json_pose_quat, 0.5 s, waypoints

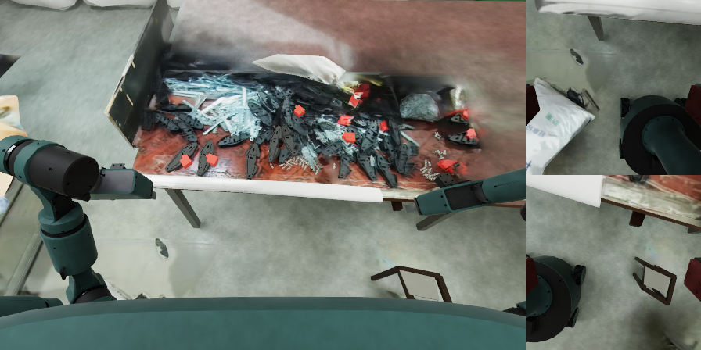R 397 -393 143, 26 5 -97, 20 -98 0, 86. L 419 302 154, 26 0 -96, 1 -100 0, 86. Base. Head 0 60. Camera 166 -2 684, 50 0 -87, -1 -100 0
{"right": {"position": [0.397, -0.393, 0.143], "rotation": [0.013, -0.986, -0.099, -0.131], "gripper": 0.086}, "left": {"position": [0.419, 0.302, 0.154], "rotation": [0.001, 0.991, 0.005, 0.132], "gripper": 0.086}, "base": [0.000, 0.000, 0.000], "head": [0.000, 1.045]}

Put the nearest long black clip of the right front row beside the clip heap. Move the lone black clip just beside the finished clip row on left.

{"left": {"rotation": [0.001, 0.991, 0.005, 0.133]}, "base": [0.025, -0.001, -0.001]}
